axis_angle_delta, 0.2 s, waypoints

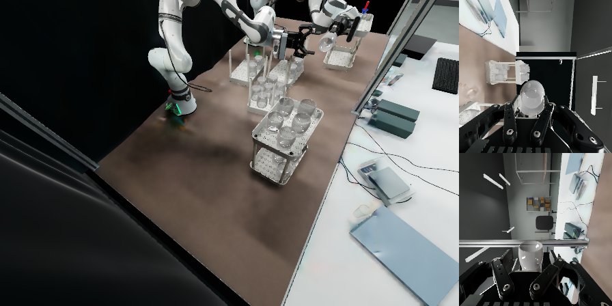R 655 -127 400, 99 12 0, 0 0 -100, 88. L 691 -56 401, 2 -100 0, 0 0 100, 61. Camera 854 -1148 861, -37 44 -82, 83 56 -7

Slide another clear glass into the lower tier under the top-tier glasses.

right position: 3.6 0.8 0.1; rotation: -0.22 0.40 0.89 0.4
left position: 0.0 0.0 0.0; gripper: 2.1
